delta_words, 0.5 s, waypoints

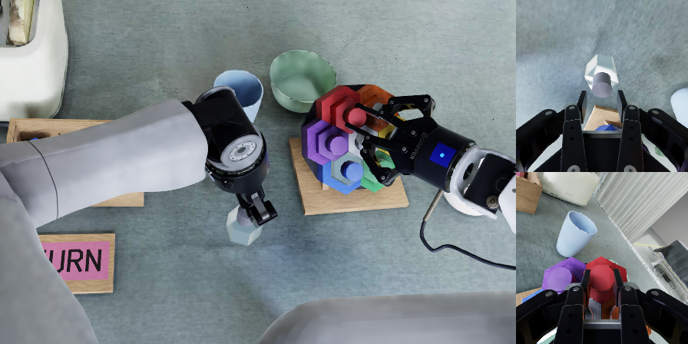R 236 699 557, -68 32 66, 41 -58 71, 27. L 85 757 441, 22 97 13, -48 -1 88, 41. Camera 845, 11 83 54, 99 -13 0

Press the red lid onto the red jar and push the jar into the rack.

R down 6 away 4 tipnear 1 close 27 L down 1 near 1 tipaway 0 close 1
